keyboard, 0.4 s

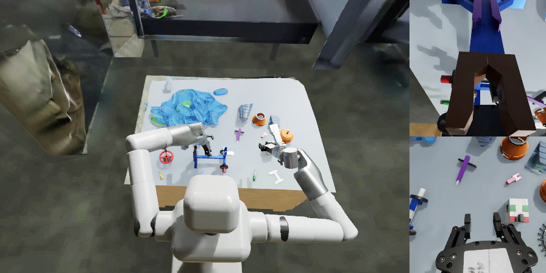R 334 1041 574, -19 71 68, 96 1 26, 33. L 36 1143 575, 29 96 -4, -2 4 100, 23. Camera 1243, 1 86 51, 100 -1 0

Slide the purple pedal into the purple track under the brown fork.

R> a32 f34 w35 k2 e7 x1 L> a4 r10 w13 k5 q8 l3 x1
